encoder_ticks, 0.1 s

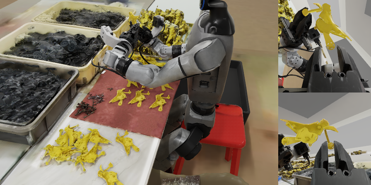R joints -9 -14 0 18 61 -39 55, 313 -181 235, 61 33 72, 59 -79 -15, 12. L joints -62 12 -20 43 -91 78 -38, 270 -102 250, -22 -95 23, -22 27 94, 29. Camera 51 863 687, 17 -78 -60, -98 -21 0
1945,1884,2048,2253,2746,1605,2676,12,1346,2184,1822,2543,1015,2932,1618,29

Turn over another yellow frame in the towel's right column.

1945,1884,2048,2253,2746,1605,2676,0,1344,2165,1834,2542,995,2924,1655,30
